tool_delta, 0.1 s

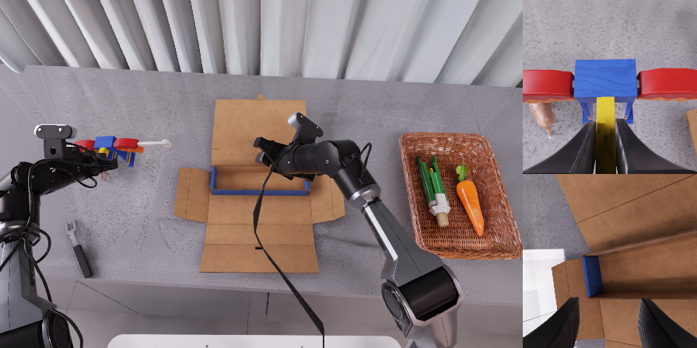R 15 707 429, -55 74 39, 74 65 -18, 39. L -357 683 424, 16 71 68, 98 -16 -6, 12. Camera 854, 0 87 49, 100 0 0

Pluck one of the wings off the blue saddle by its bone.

R486456498521488517501 L491530493487513501488
